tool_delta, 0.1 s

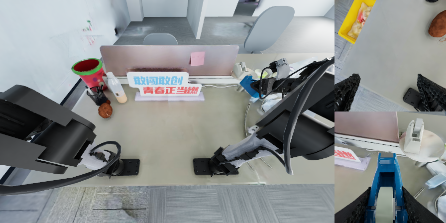R 433 330 401, -19 59 79, 97 0 23, 42. L -478 366 171, -16 94 29, 87 0 49, 92. Camera 558, 0 81 59, 100 0 0

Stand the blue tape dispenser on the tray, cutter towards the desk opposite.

R505552495491502505458 L500500500500500500501
